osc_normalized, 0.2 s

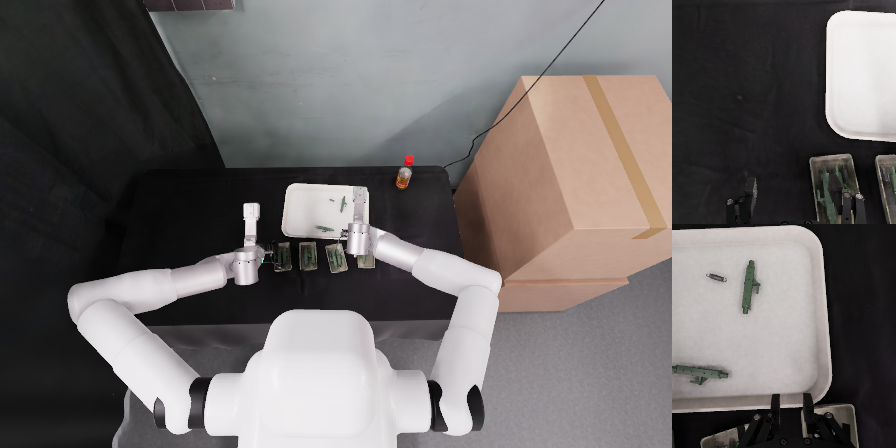R 523 -98 60, 48 -3 -88, -7 -100 0, 21. L 461 206 93, 58 5 -81, 8 -100 0, 70. Camera -4 -22 1184, 45 -1 -90, 1 -100 1

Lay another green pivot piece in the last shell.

[0.158, 0.057, -0.008, 0.001, -0.003, -0.035, 0.37, 0.000, 0.000, 0.000, 0.000, 0.000, 0.000, -0.99]
